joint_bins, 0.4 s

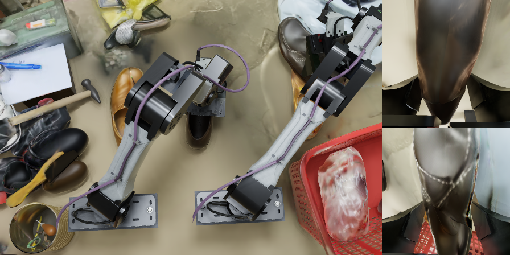R joints -40 161 132 -70 -25 -55, 376 -410 95, 17 42 -89, 24 -90 -37, 87. L joints -39 134 63 -7 -7 -32, 285 -77 42, 24 -4 -97, -12 -99 1, 78. Camera -80 -31 1245, 26 -1 -97, -5 -100 0

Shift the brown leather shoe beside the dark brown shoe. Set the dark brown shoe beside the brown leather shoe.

128 129 129 127 128 128 137 128 121 128 120 128 127 105
